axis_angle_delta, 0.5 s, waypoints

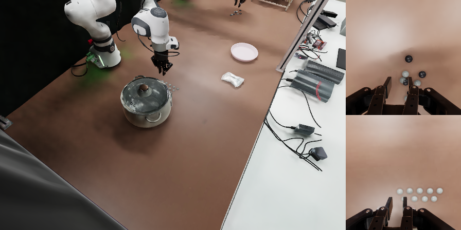R 390 -487 79, 0 0 -100, 100 -4 0, 23. L 482 528 55, -2 2 -100, 95 -32 -2, 36. Camera 857 -1143 855, -28 47 -84, 85 52 0

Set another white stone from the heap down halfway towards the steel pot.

right position: 0.0 0.0 0.0; gripper: 2.2
left position: 1.1 0.1 -4.1; rotation: -0.24 -0.17 -0.95 5.5; gripper: 3.5
